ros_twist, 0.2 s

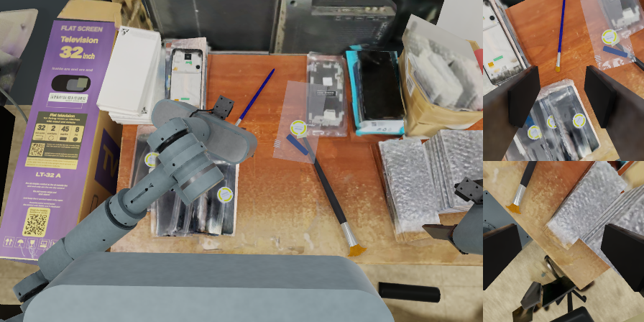R 348 -362 155, 16 19 -97, 76 -66 0, 88. L 501 22 127, 38 -19 -90, -43 -90 1, 51. Camera 190 -12 927, 30 1 -95, 2 -100 0

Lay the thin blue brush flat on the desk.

finished: true
